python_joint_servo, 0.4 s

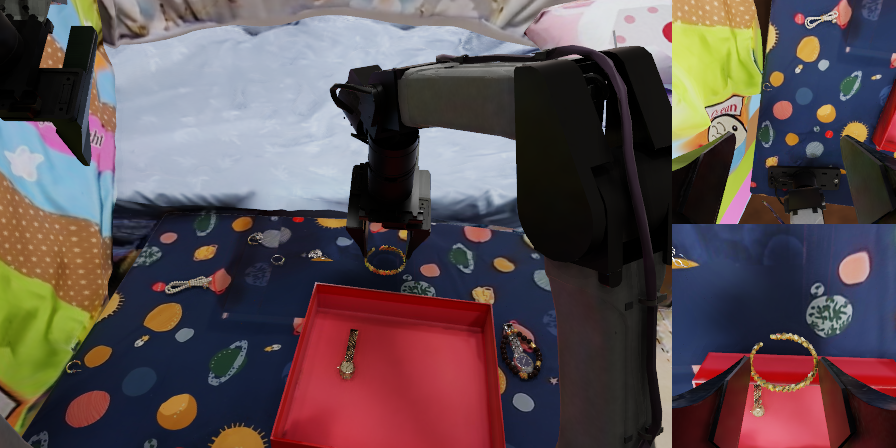R joints 23 113 93 -54 10 30, 386 -82 88, 33 -6 -94, -15 -99 1, 55. L joints 11 84 111 -87 5 11, 273 276 312, 50 2 -86, -1 -100 -3, 87. Camera -160 2 549, 79 -2 -61, -2 -100 0
right.servo_j([0.399, 1.967, 1.624, -0.939, 0.181, 0.516])
right.gripper.move(0.055)
left.servo_j([0.196, 1.472, 1.943, -1.519, 0.082, 0.187])
left.gripper.move(0.087)

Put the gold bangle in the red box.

right.servo_j([0.478, 1.686, 1.327, -0.881, 0.228, 0.610])
right.gripper.move(0.014)
